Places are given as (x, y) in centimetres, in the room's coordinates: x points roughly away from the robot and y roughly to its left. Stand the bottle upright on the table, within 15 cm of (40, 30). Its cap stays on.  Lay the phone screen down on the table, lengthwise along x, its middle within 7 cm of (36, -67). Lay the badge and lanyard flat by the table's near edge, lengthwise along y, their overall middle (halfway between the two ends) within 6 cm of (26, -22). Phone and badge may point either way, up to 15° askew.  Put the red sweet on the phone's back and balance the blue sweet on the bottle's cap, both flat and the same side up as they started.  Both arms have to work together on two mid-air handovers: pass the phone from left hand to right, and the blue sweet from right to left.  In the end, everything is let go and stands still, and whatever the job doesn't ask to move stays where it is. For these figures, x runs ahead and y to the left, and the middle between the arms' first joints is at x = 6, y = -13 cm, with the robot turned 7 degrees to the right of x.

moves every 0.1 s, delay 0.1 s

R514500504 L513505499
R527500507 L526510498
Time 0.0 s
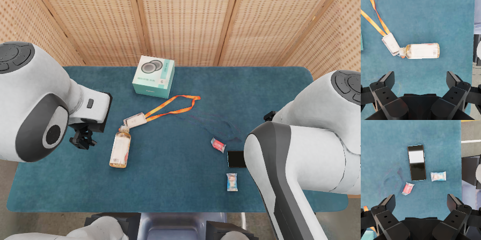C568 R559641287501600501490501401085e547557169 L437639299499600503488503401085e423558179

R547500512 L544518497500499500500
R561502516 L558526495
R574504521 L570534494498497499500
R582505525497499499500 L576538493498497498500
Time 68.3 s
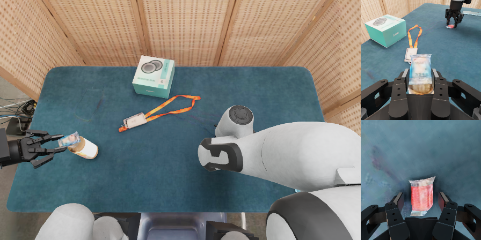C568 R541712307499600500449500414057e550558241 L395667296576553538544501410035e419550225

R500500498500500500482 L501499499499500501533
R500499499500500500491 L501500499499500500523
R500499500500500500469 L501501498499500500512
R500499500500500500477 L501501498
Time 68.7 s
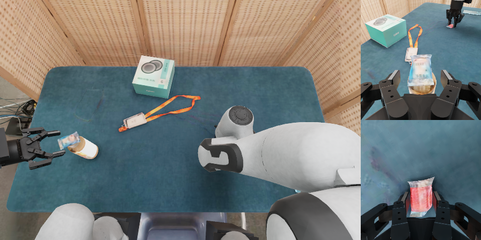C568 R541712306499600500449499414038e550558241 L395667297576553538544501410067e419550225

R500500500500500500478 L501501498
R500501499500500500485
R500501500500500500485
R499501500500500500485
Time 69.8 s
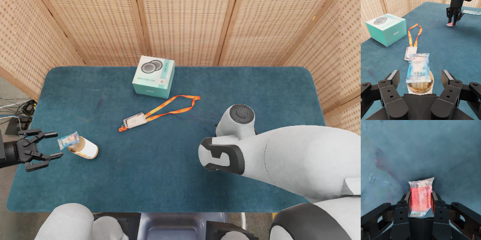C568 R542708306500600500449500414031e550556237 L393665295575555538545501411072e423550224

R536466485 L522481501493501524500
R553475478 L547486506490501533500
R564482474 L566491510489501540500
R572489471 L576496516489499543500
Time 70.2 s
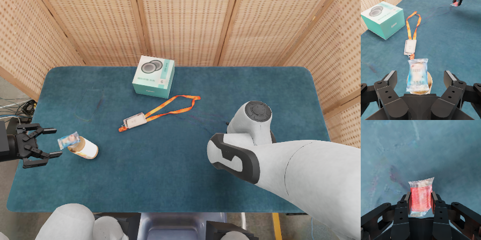C568 R552699303500600500449500414031e552552226 L399660296563571531542502409077e442552218

R575494470 L577500519491498544500
R576496470 L568509525493498542500e579558433
R575496471 L559517531494498538500e549543458
R575496471500501500490 L549529542494499531500
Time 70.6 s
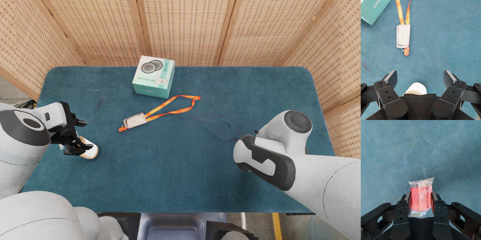C568 R575697295500600500449500414031e556551219 L422662302525595517540506409077e475566201

R575495472 L545539552493500524500
R575497472 L542547562491501517500
R576498473 L543551569490501511500
R574502476 L546550571489502506500
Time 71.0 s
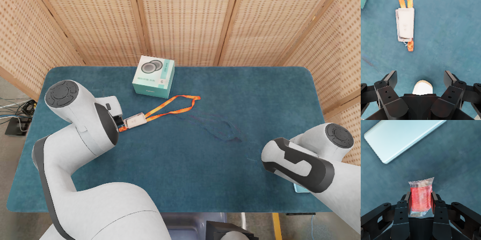C568 R598697286500600501447500415031e560551217 L432675311491599508540511409077e484575204

R573507479 L552545572490502503500
R563514484 L553534565492502500500
R555519488497499500490 L552524558494503499500e497510559
R541521494497499501490 L546512543496503499500e498509538
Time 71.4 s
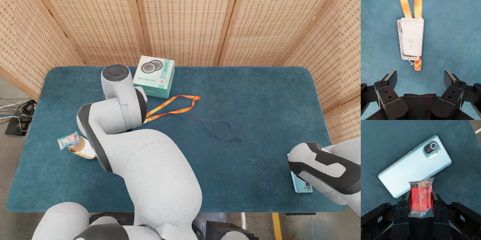C568 R617696278501600502447502415031e564551217 L441692327481598495541503409077e487577228

R532520499 L539504532497503499500
R522516502 L530495523499503499500
R516512504 L522491518501503499500
R512508504 L518490515501503499500
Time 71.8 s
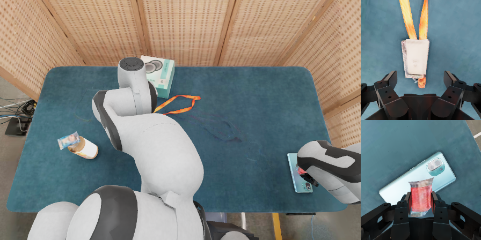C568 R624700276500600500448499415031e568553223 L448697333482598491541499409077e487580237

R510506504 L516490514502503499500
R509505504 L516489514502503499500
R509505504 L517489514502503499500
R509505504 L515490512501503499500
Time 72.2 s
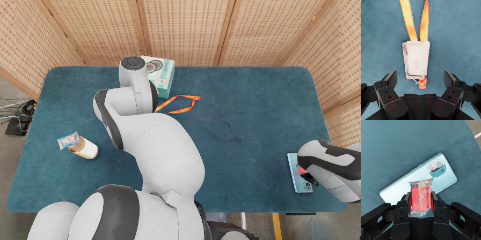C568 R625701277500600500448499415031e568553224 L449697334481598491540499409077e488580237

R507505503 L511493508
R503504502 L505496503
R500502502
R498500501 L498500498
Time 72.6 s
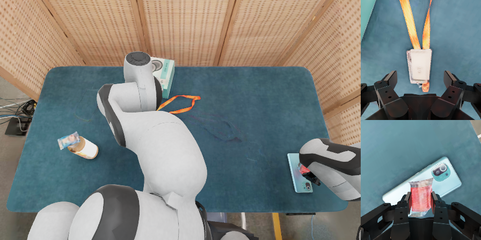C568 R627702277500600499448499415031e570554226 L453695337482598492538500408077e488580237

R498498500 L498500498
R499497500 L498500498
R499497499
R499497499
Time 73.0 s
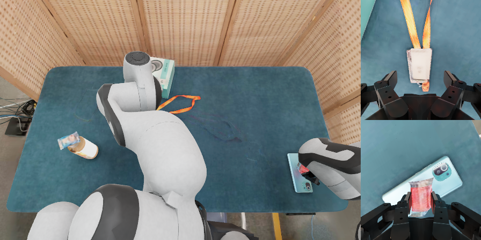C568 R627702277500600499448499414031e570555227 L452695337482598492539500408077e487580238

R499497500
R499497500
R498497500
R498497500
R498498500
R498498499
R498499499
R498500498
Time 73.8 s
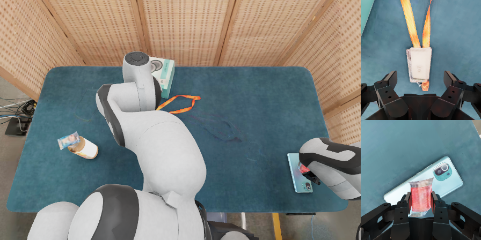C568 R627702278500600500448500415031e570554226 L452695337482598492539500408077e487580238

R497501498
R497501498
R498505498 L502506501
R499510498 L502513501
R500514498 L503523502
R501519499 L502531504
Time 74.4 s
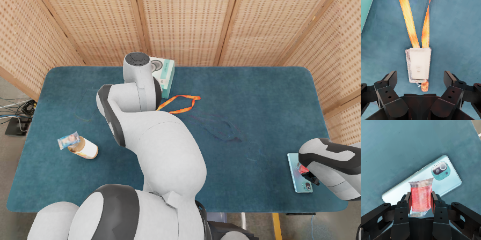C568 R626702277499600500447499415031e570554226 L452696336481598491538499408077e487581238

R503521499 L501536507
R505522500 L500538509
R506520500 L500534511
R506516501 L499531512
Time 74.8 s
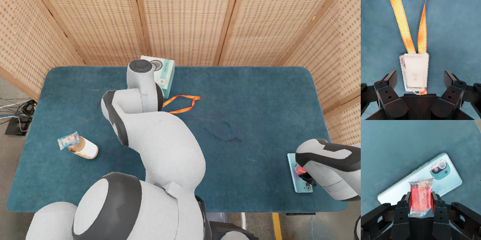C568 R625705277499600500447499415031e571555228 L453704335482598490538498407077e488582241

R507512501 L499525513
R507510502 L500521513
R507508502 L500517514503500500500
R507508503 L501515514503500500500
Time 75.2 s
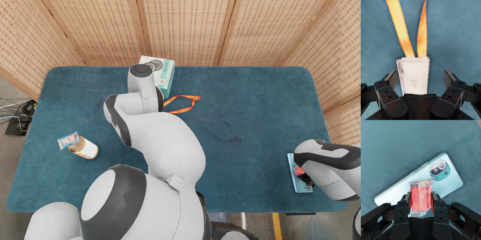C568 R625707276499600500447499415031e571556230 L453709335482598490538498408077e488584243

R507508503 L500513513
R507508502 L500512513
R506506502 L500511513
R505504503 L500511513
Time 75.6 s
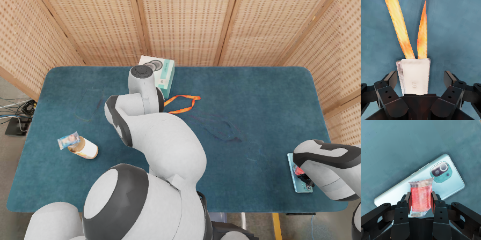C568 R626708276500600500448500415031e572557231 L453709335482598490538498407077e489585244

R503501503 L500511513
R501499502 L499510511
R500498501 L498508508
R499498499 L499504504
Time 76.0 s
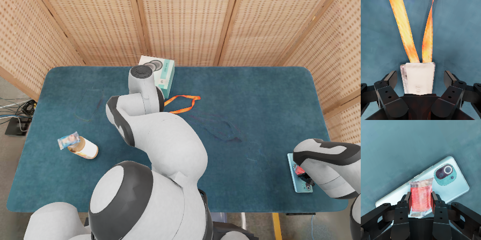C568 R627710277500600499448499415031e573558233 L453711337483598492538499407077e490587245

R498498499
R498498499 L502498500
R498498499 L502497498
R498498499 L502497498
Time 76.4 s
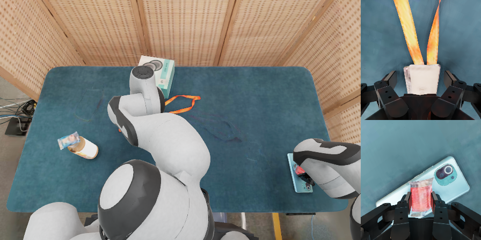C568 R627710277500600499448499415031e573558233 L453713339481598493538500407077e491590246

R498498499 L502497497
R498498499 L502497497
R498498499 L502497497
R498498499 L502497497
R498498499 L502497497
R498498499 L501498497
R498498499 L500498497
R498498499 L499499496
R498499498 L499500496
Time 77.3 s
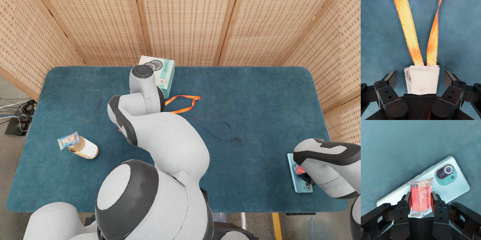C568 R627709277500600500448500415031e573557233 L453712339482598493538500407077e490589246

R498500498 L499500497
L499500498
hold
hold
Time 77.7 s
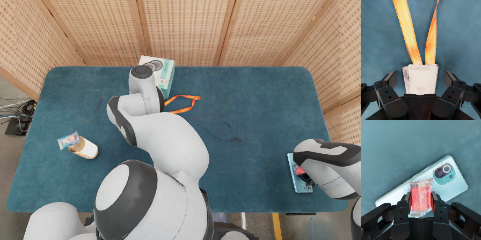C568 R627709277500600500448499415031e573557232 L453712338482598492538500408077e490588245

hold
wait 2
R501500500500500499529 L499500500500500500492
R501500500500500499529 L499500500500500500492
R501500500500500499529 L499500500500500500485
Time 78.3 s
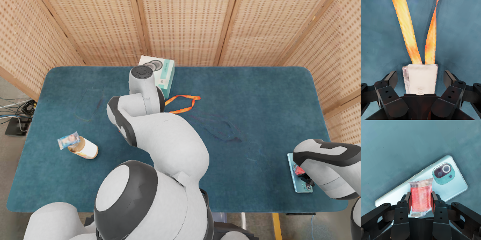C568 R627709277500600499448499415035e573557232 L453712338482598493538500408072e490588245

R501500500500500499520 L500500500500500500492
R501500500500500499508 L500500500500500500473
L500500500500500500480
L500500500500500500482
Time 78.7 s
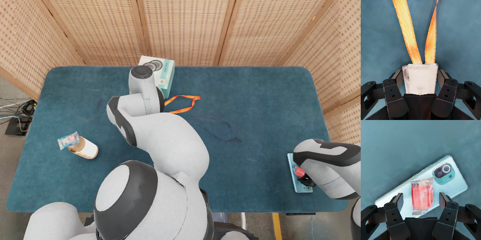C568 R627709277500600500448499415060e573557232 L453712338482598493538500408057e490588245

L500502499500500500487
L500502500500500500487
L500501500500500500487
hold
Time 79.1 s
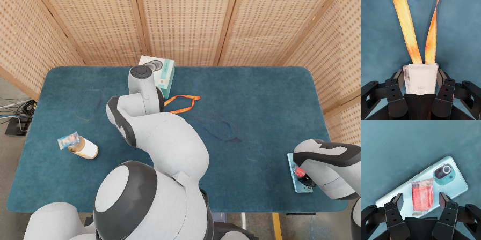C568 R627709277500600500448500415060e573557232 L453712338482598493538500408054e490588245

hold
hold
hold
hold
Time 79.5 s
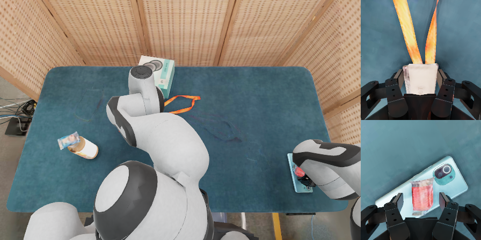C568 R627709277501600500448500414060e573557232 L453712338482598492538500408054e490588245

hold
R500491501 L500491501
R501482501 L501481500
R501469502 L503471494500501500490
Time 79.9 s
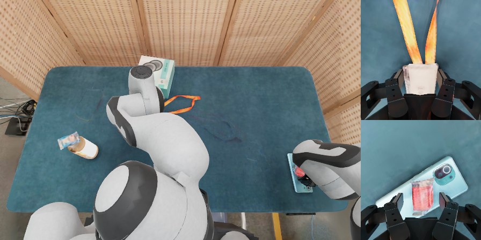C568 R627708277501600499448500414060e572557231 L453711338482598493538500408054e490588244

R501459503 L506463485499502500490
R502451505 L512462467498504501490
R503446506 L516465453498504500490
R505449507 L522475435498505500490
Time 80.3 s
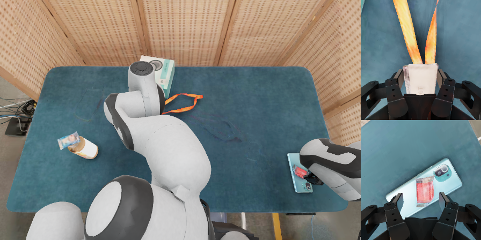C568 R628698278502600499448500414060e568553224 L455703336482598495535501406054e490583237

R507454508 L526483423498506501490
R507466507 L527489415498507501490
R507476506 L527492413499508502490
R506487504 L526493415500508502490
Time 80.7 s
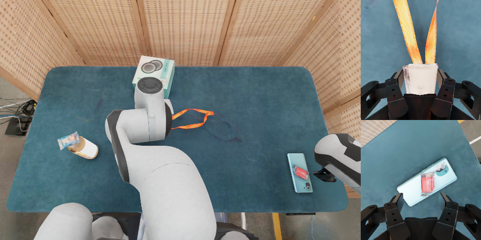C568 R629685280502600501448502415060e564551214 L464698315483598494527499404054e486575217

R505494502 L525493417501508502490
R504498501 L525494420502508501490
R504499501 L526495422502507501490
R504499501 L526499426502507500490
